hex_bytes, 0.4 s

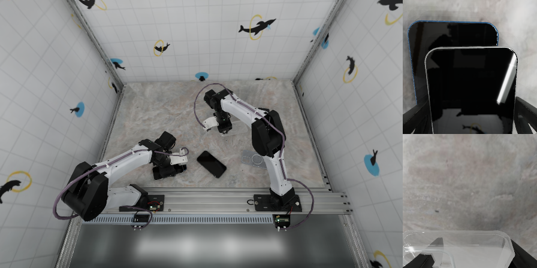R 86 791 482, 13 99 4, -27 0 96, 52. L -176 828 280, 18 98 1, 29 -5 -96, 71. Camera 852, -3 87 49, 100 4 0

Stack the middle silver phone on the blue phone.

81F7DE8EC82F7EB7FCE0E8467C77D082D84E7F66A0
